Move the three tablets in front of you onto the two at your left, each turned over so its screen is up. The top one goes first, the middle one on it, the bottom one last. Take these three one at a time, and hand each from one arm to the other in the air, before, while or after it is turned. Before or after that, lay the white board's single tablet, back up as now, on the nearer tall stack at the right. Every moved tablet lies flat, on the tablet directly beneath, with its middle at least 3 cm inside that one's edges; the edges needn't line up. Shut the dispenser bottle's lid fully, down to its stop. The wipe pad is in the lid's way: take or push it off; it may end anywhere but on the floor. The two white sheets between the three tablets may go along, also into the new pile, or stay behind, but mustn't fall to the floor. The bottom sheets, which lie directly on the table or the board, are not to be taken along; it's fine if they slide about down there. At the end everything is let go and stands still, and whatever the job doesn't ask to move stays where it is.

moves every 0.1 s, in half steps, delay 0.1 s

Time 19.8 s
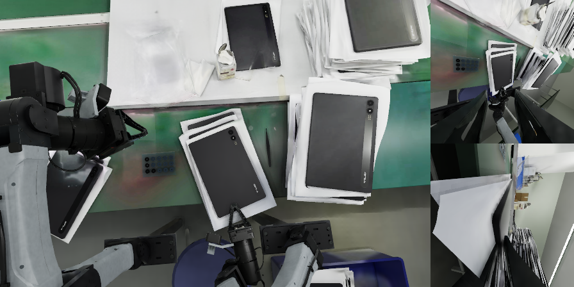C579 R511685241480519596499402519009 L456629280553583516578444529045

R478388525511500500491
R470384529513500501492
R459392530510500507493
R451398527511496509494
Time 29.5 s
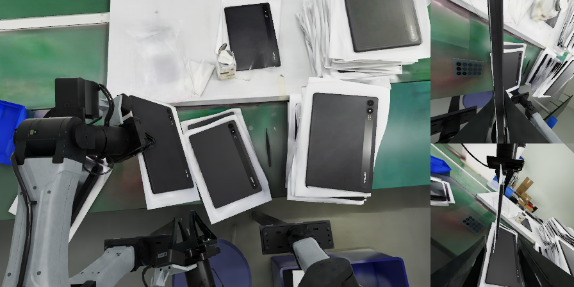C579 R481646235470514594573440532049 L459642279542590516585455528007

R608572481505506439500 L451484487502510536495
R604566486504508441500 L456486492504508532495
R607564485507508440500 L450486489502508536495
R611562485509510439500 L446488488500510539495
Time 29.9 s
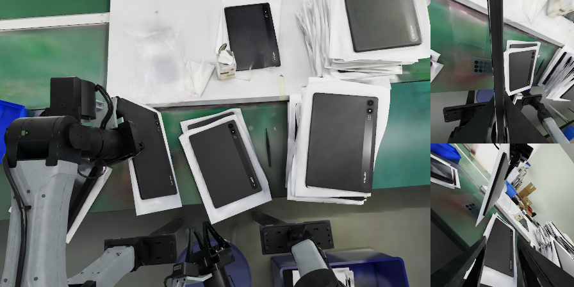C579 R488653230467516593563431535049 L453642277529595514591468526007

R605556489511510439500 L451484492502510536495
R609556490514512438500 L448484490501510538495
R614552493516514437500 L442486488500510541495
R610544498517514440500 L446484490501508538495
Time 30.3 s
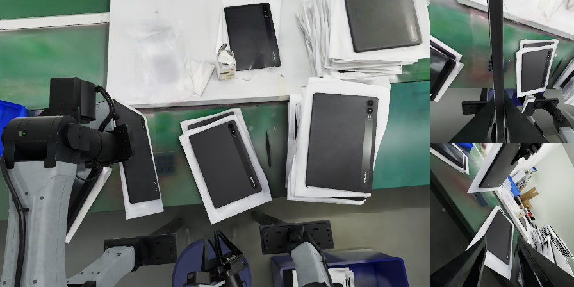C579 R497663223463520591547420537049 L446642274511599510596487523007

R612546498520516439481 L438484486501506544495
R612550503523518438481 L431484483499506548495
R601540509522518444489 L440484487500504541495
R592548520525520443500 L430490481498502545495
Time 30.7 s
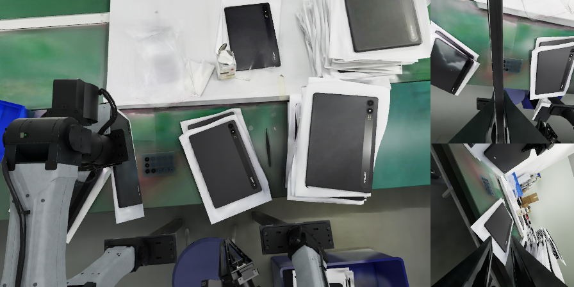C579 R505671217461522589531412535031 L439642272494599509598504521007

R584556528526522444500 L419494476496502550495
R577570533530520441500 L409498469492500560495
R574576536532518442500 L400496470492498564495
R568576538531518444500 L396494473492498569495
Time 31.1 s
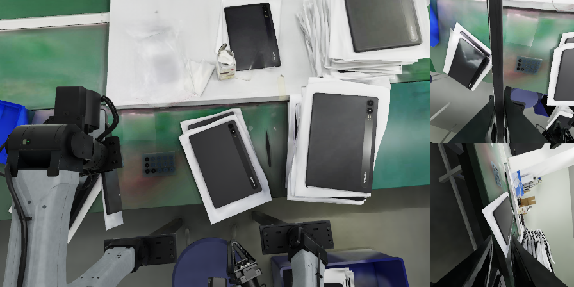C579 R509681216465522591519406530031 L432643268478597505596521520007

R566574539531518444500 L393492475492498569495
R559544534526518455500 L392492477493498571495
R556514531520518465500 L392492477492498573495
R555488530519520471500 L392498477493496576495
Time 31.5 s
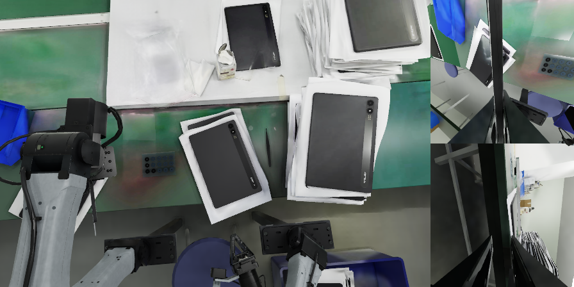C579 R511695218467521592505403524031 L420647263452588499586547519007

R555478530519520471500 L392502477493496577495
R554476532521520472500 L393508480494496578495
R556474533521518472500 L396510483496496579495
R555474535523518473500 L403504488497496577495
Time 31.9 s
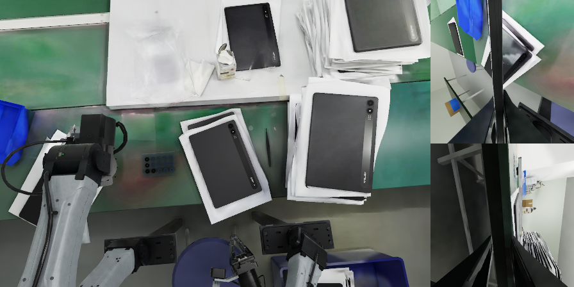C579 R510696217467522592505403525031 L411654258434575493574566516007

R555472535523518473500 L412494492499498574495
R555472535523520473500 L420482498500498570495
R555472535523518473500 L437470503499500558495
R555472535523518473500 L445468502498498554495
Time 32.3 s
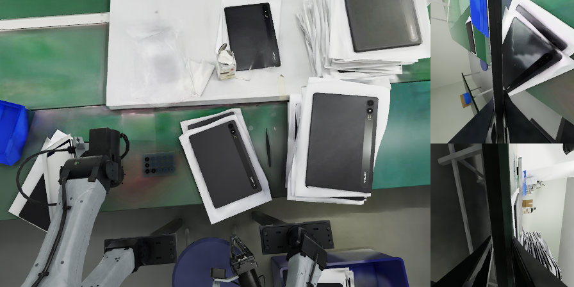C579 R510696217467522592505403525031 L402661255421560492559579516007

R555472535523520473500 L449468502496498550495
R555472535523520473500 L450472494494496550495
R555472535523518473500 L454472491491496546495
R557472535523518473500 L457468492491496546495
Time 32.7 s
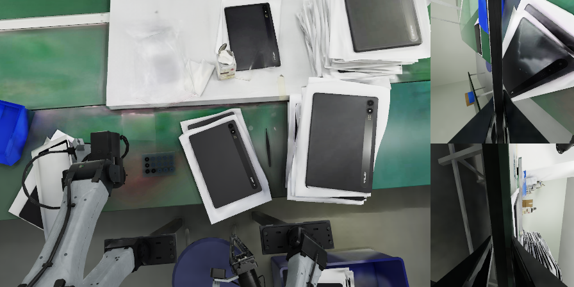C579 R510696217467522592505403525031 L399664255415552492550585517007

R557472535523520473500 L459466493491496546495
R557472535523520473500 L459468493491494546495
R555472535523520473500 L461466490492494544495
R557472535523518473500 L466460492491494540495
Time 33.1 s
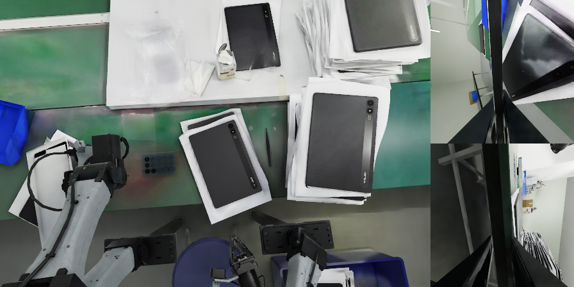C579 R510696217467522592505403525031 L396666255412547491545588517007

R557472535523518473500 L470456494493496536495
R557472535523520473500 L474454495494496534495
R555472535523520473500 L475454493492496534495
R557472535523520473500 L476456490492496534495
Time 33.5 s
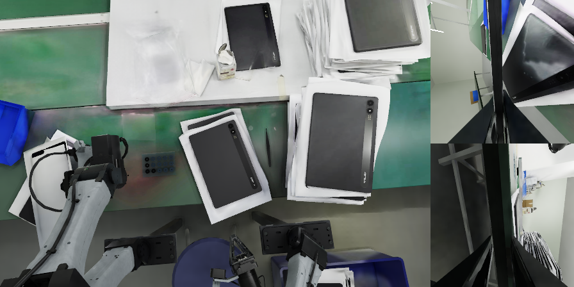C579 R510696217467522592505403525031 L395666255411545492543589518007

R557472535523520473500 L476456490490494533495
R557472535523520473500 L477456488490494533495
R557472535523520473500 L476454490490494533495
R557472535523518473500 L476454490492494534495
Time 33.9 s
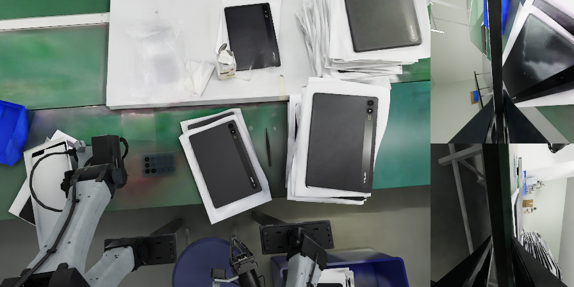C579 R510696217467522592505403525031 L395666255411545492543589517007

R551472533522518475500 L476454490492494534495
R543472527521516476500 L476454490493494532495
R536474522518514479500 L476454490493494532495
R532474521517514481500 L476454490493494532495
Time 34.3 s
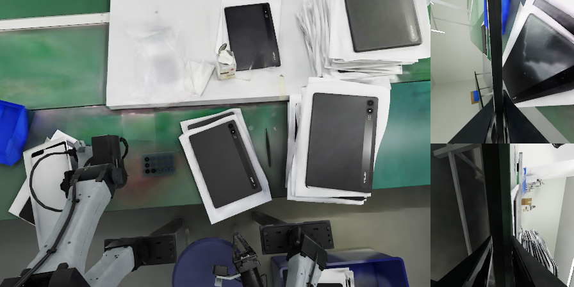C579 R513696219470521593502403523031 L395666255411544492543589517007

R532474521517512481500 L478454490493494532495
R532474521517512481500 L478454490491494531495
R532474521517512481500 L478454490493494532495
R532474521517512481500 L476454490493494532495
R532474521517512481500 L478454490493494532495
R530476517516512483500 L477454492493494532495
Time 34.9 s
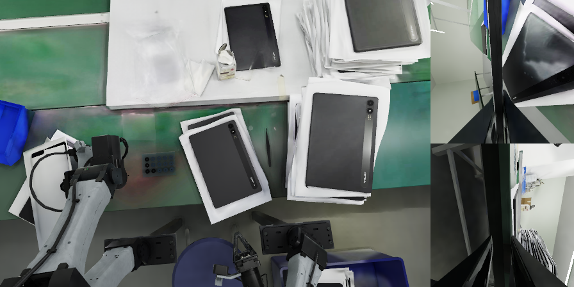C579 R514695219472521594501402522031 L395666255411544492543589517007

R521480511513508486500 L477454492493494532495
R512484507508504491500 L478454490493494532495
R507488503505502493500 L478454490493494532495
R506488502504502495500 L477454492493494532495
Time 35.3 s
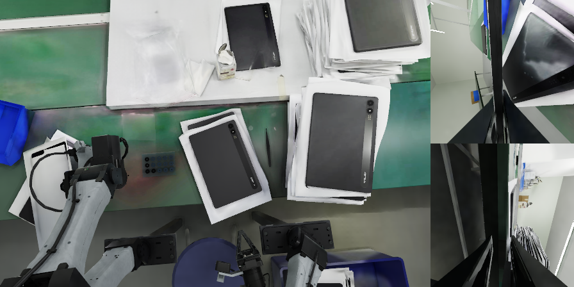C579 R516694221476518595497402518031 L395666255411544492543589517007

R504490502504502495500 L477454492493494532495
R504490502504502495500 L477454492493494532495
R504490502504502495500 L477454492493494532495
R504490502 L464478487489492541495
R504490502 L451504483486490548495
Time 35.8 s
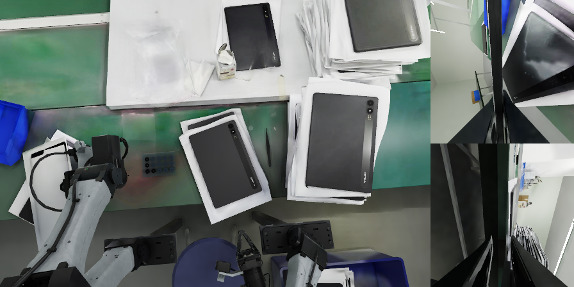C579 R517694221476518595496402518031 L395666255410543491541590516007

R502490501 L446526479482488551495
R502490501 L447534481484490552495
R500494500 L460518498494492545495
R500496500 L473500508504494541495
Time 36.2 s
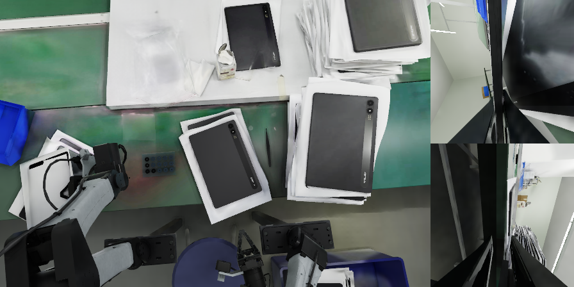C579 R517693221477517596495401516031 L388679249406530483529596504007

L493498517508498517527
L509512510507500494527
L517512505505500485519
L522516505503502477500
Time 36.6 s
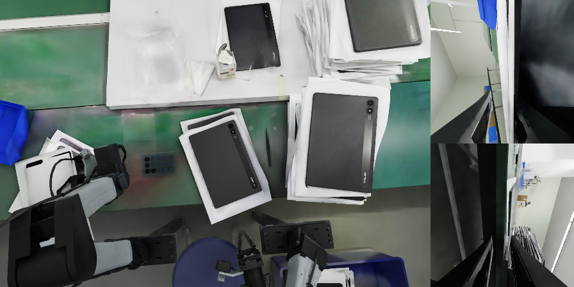C579 R517693221477517596495401516031 L387681252405527484527596508032

L525516502504502476500
L529514499502502475500
L532510501502502481500
L539508501498502488500
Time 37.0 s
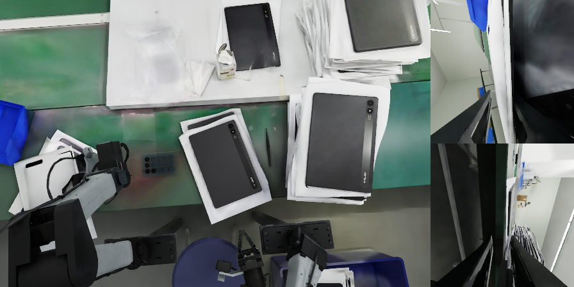C579 R517693221477517596494401516031 L390683253409538485537592510033

L544510499497500492500
L544512495497498492500
L544516489494496493500
L543514482494496493500
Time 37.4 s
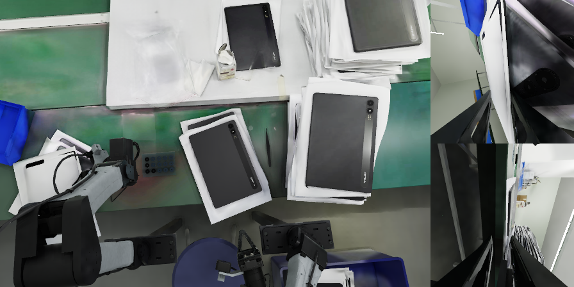C579 R517693221477517596494401516031 L397684255411543488542590510033

L540486483496496479500
L539460480499496462500
L539436486502498451500
L542428490500500445500
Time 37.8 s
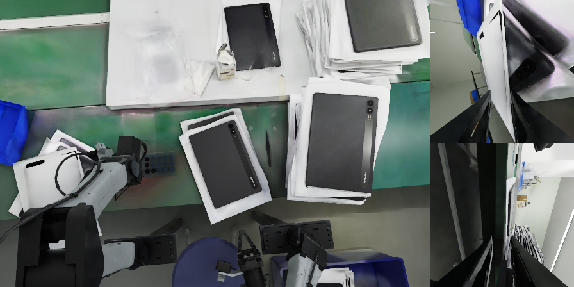C579 R517693221477517596494401516031 L402680257415551490550585514033

L546442485488508442468
L549456482479514443468
L558466486476524444488
L563470497476528446500
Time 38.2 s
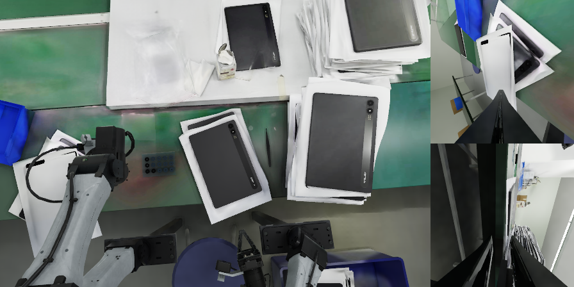C579 R517693221477517596494401516031 L407667259429571496569570517000

L566472504477534447500
L568474510478538449500
L552488501482530462500
L538498493485520474500
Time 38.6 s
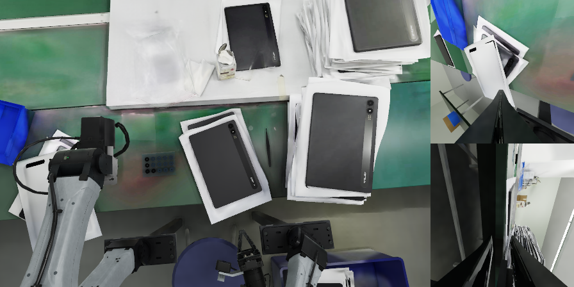C579 R517693221477517596494401516031 L415661263446584501584554503000

L523508486487512484500
L517508490491508490500
L513504495495506491500
L511504496496506494500
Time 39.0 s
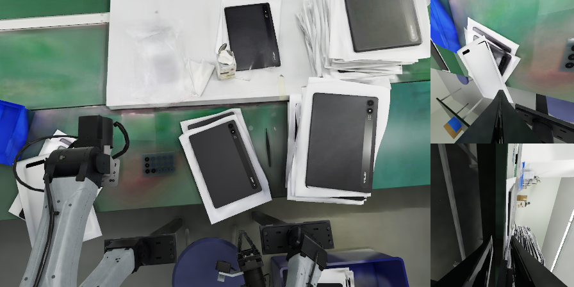C579 R517693221477517596495401516031 L417661262451587500587549497000

L511504496496504494500
L511502496496504494500
L511502496496504494500
L510502498498504495500
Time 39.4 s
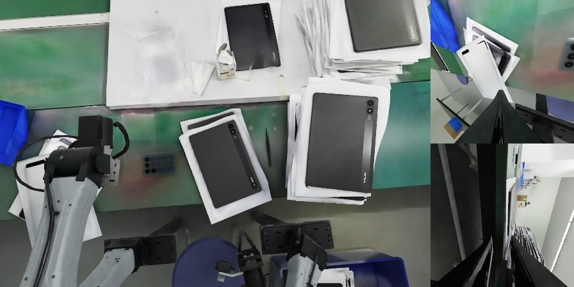C579 R517693221477517596495401516031 L417661262452588499588548497000

L510502498498504495500
L510502498498504495500
L508502497498504495500
L508502497498504495500
L508502497498504495500
L510502498498504495500
L510502498498504495500
L508502497498504495500
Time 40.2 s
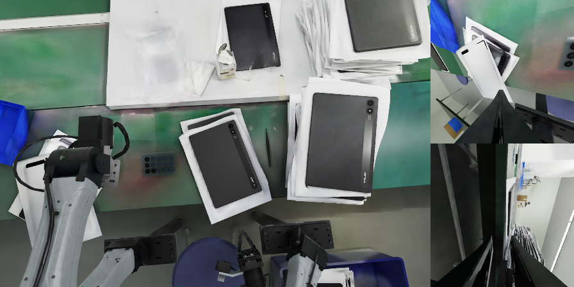C579 R517693221477517596495401516031 L418661262452588499588548496000

L505502498
L507502499
L507502499
L507502499
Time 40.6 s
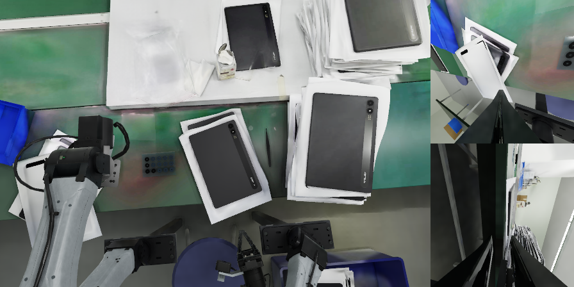C579 R517693221477517596495401516031 L418661262453588499588547496000

L505502498
L505502498
L505502498
L525488508498512484500
L541474520497522472500
L555462530496530463500
L561462531492536457500
L564470523487538455500
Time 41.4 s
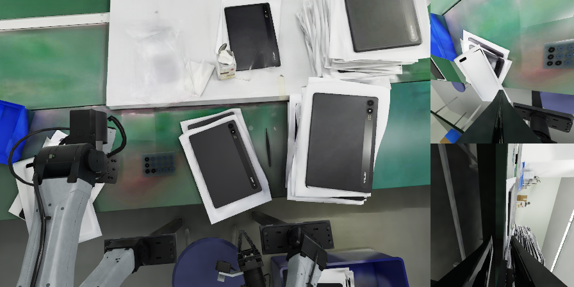C579 R517693221477517596495401516031 L422655266463593506592538489000

L567474520485540454500
L571478522485542454500
L573478523486542457500
L579494530485544463500
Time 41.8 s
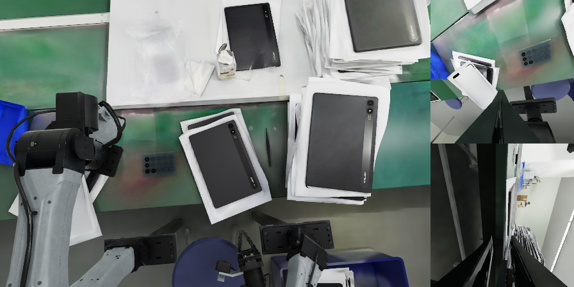C579 R517693221477517596495401516031 L431649272483598508594519470000

L587508536487548470500
L570514526488536477500
L568522529491534485500
L566526535493534491500
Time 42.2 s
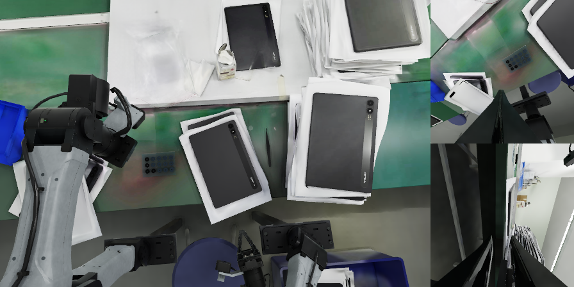C579 R517693221477517596495401516031 L442649277496600505587506450000

L566528539494534493500
L573532549496536494500
L570534554498536495500
L568532554500536496500
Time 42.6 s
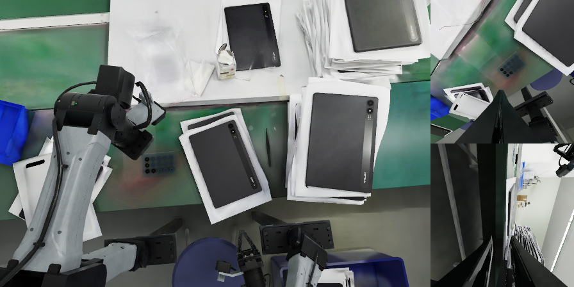C579 R517693221477517596495401516031 L450652282497600502578504437000

L572534555500538496500
L574536556500538496500
L570534554500536496500
L571538553499538497500
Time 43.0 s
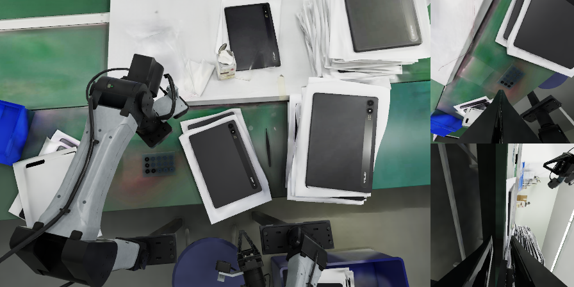C579 R517693221477517596495401516031 L461657290497600502565504424000

L573538553499538497500
L570536550499538497500
L570540550499538497500
L571544548496538498500
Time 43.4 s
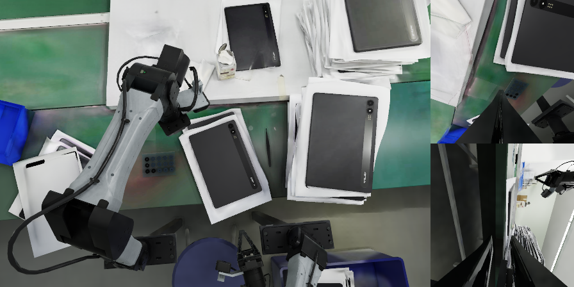C579 R517693221477517596495401516031 L471661298498600503550504413000

L565542546496534498500
L567550542496530498500
L565556537496528500500
L553550529496522498500
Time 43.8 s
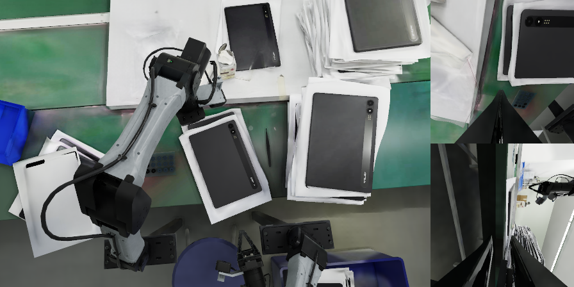C579 R517693221477517596495401516031 L481667306498600503535504407000

L552554527496516498500
L546556520496510498500
L545554522498506499500
L536546513
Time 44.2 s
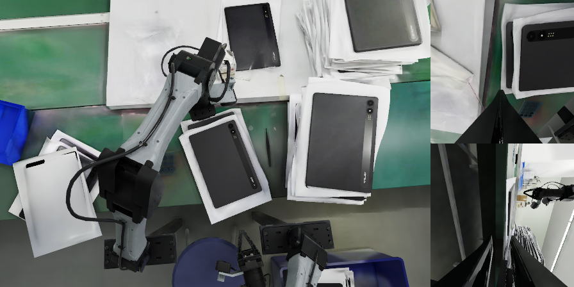C579 R517693221477517596495401516031 L488673310498600503528503404000

L530542511
L526538511
L525538513
L524538510
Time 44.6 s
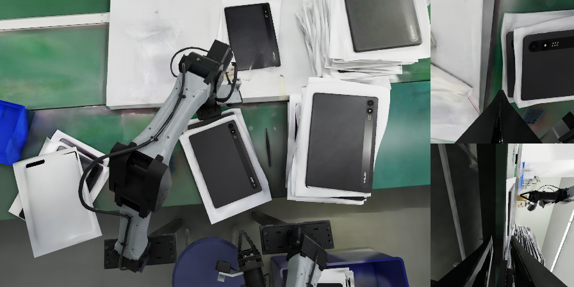C579 R517693221477517596495401516031 L491677312498600503526504404000

L523536508
L521534507
L521534507
L519534506
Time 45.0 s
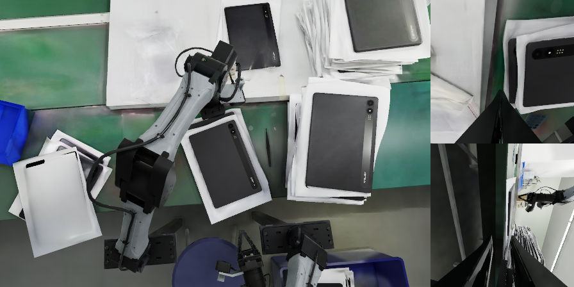C579 R517693221477517596495401516031 L494679313498600504526504404000

L517532505
L513528501
L511524500
L509522500
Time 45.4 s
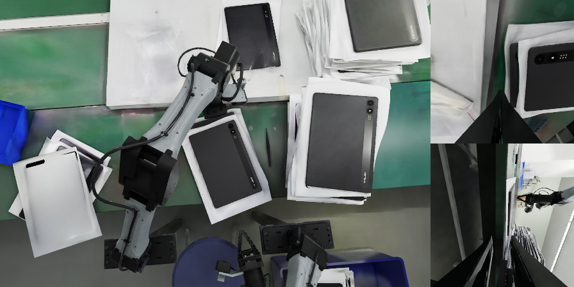C579 R517693221477517596495401516031 L495681314498600504526504404000

L509522500
L509524500
L509522500
L508524497
L508524497
L508524497
L508524497
L508524497
L506522496
L505518498
L505516498
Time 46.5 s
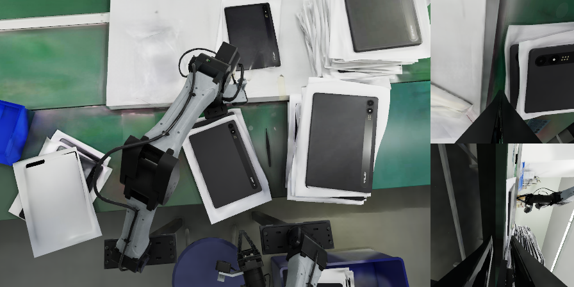C579 R517693221477517596495401516031 L495682314498600503526504404000

L505516498
L505516498
L505516498
L505516498
L505516498
L505516498
L505516498
L505514498
L505508498
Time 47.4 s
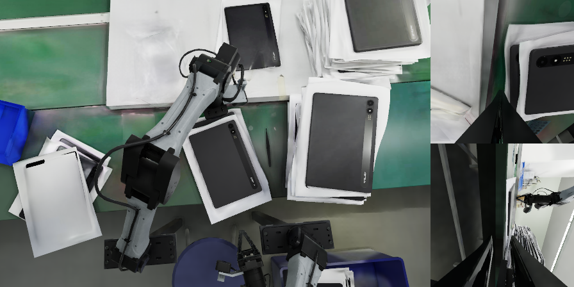C579 R517693221477517596495401516031 L495683314498600503527503404000

hold
L503498499
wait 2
L503514499
L503530499
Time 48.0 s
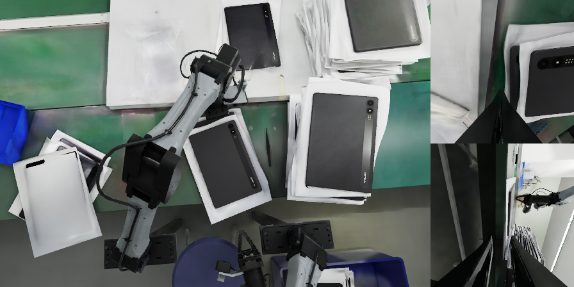C579 R517693221477517596495401516031 L496684314498600503527503404000

L502540496
L500544491
L503532484494502499500
L505520478494502499500
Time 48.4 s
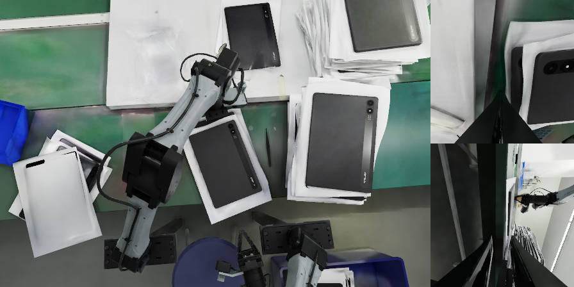C579 R517693221477517596495401516031 L496688314498600503527503404000

L506516470492502499500
L503514462487502499500
L503510458487502499500
L503510447483502499500
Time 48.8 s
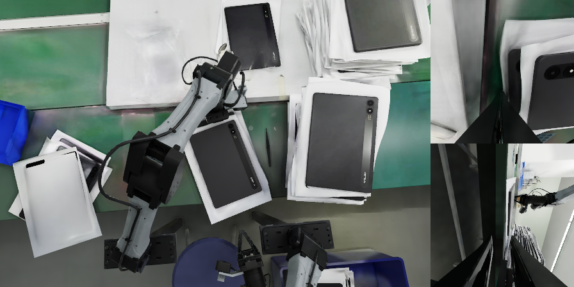C579 R517693221477517596495401516031 L497690313498600503526503404000

L503512438480502500500
L504514430475504502500
L504516419471504503500
L504516410468506504500
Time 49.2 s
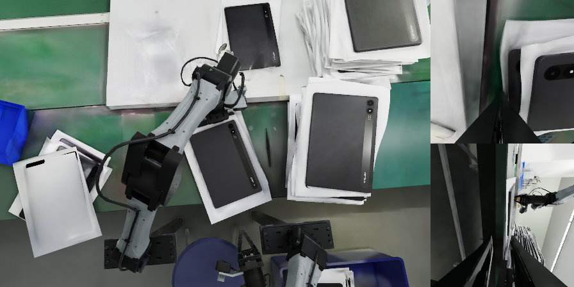C579 R517693221477517596495401516031 L497690313498600504527504404000

L506518396468506504500
L509518384468506504500
L511518370466506503500
L513520355462508503500
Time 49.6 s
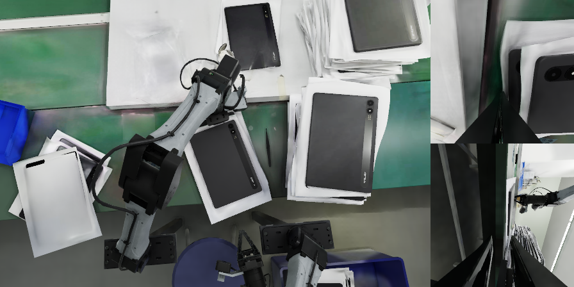C579 R517693221477517596495401516031 L497690313498600509529509405000

L512520357457508503500
L511522350453510504500
L510524352455508504500
L503522351457506503500
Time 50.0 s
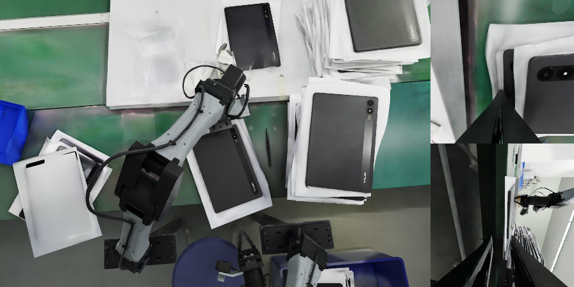C579 R517693221477517596495401516031 L499690307498600510527510404000

L504522349457506503500
L501520367459506504500
L496520387459504504500
L492518403462504503500
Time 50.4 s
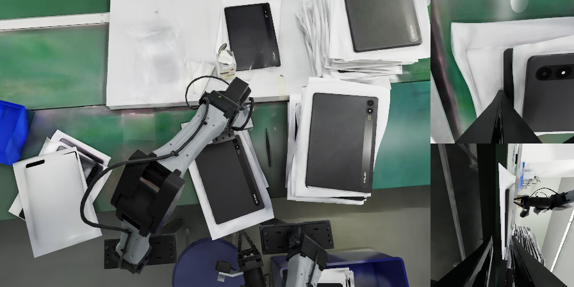C579 R517693221477517596495401516031 L501690299498600507526508404000

L490518408462504503500
L490510428471502503500
L489504445476502500500
L490498458480500500500
L490494467485500500500
L491492474487500501500
L491488481489500500500
L490488483489500500500
L488478486491500500500
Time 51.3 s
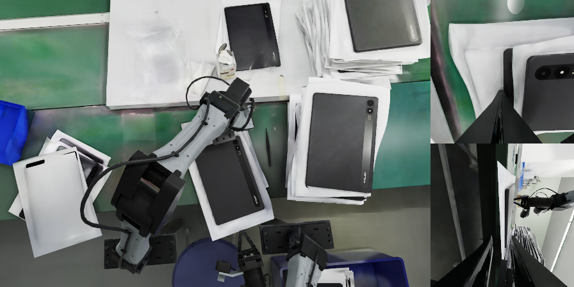C579 R517693221477517596495401516031 L501690298498600507526507404000

L488468488491500500500
L488470486492500499500
L489478491494500499500
L490484493
